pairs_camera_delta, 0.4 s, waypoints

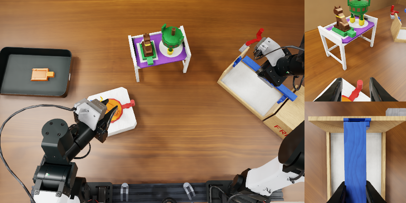R 351 -98 830, -28 0 96, 70 -68 20, 20. L -121 14 733, 57 -64 52, 80 57 -18, 31. Camera 903, 0 -30 -95

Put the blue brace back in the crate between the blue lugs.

R: position x=-8 y=-4 z=+21 rotation rx=-1.0 ry=-0.6 rz=+0.3 grip=-12 | L: position x=+0 y=+0 z=+0 grip=-1
